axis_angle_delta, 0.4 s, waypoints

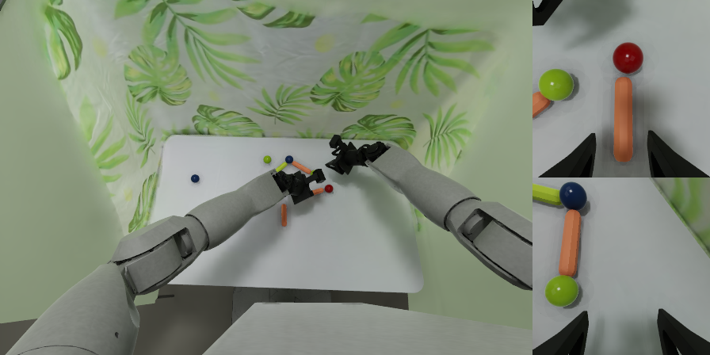R 621 -179 66, 33 53 -78, 85 -53 0, 54. L 498 -85 56, 18 -58 -80, -96 -30 0, 41. Base. Head 0 66. Camera 159 63 984, 39 1 -92, 0 -100 -1

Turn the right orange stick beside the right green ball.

right position: 0.0 0.0 0.0; gripper: 5.5
left position: 0.0 -0.3 0.1; rotation: -0.84 -0.23 -0.49 0.2; gripper: 4.2
base: 0.0 0.0 0.0
head: 0.0 0.1
